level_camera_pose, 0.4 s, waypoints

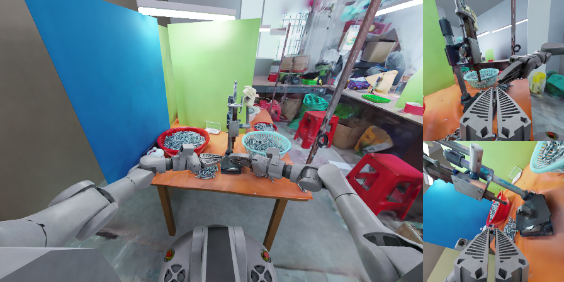R 104 456 628, -80 14 58, 33 92 23, 16. L 41 469 636, 93 14 34, 33 11 -94, 9. Base. Camera 594, 0 50 87, 100 0 0
R526614407420514558533592523016 L510617409593514534533511406009 B500500500

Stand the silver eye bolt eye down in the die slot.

R526614407420514558533592523017 L511617409593513534533511406006
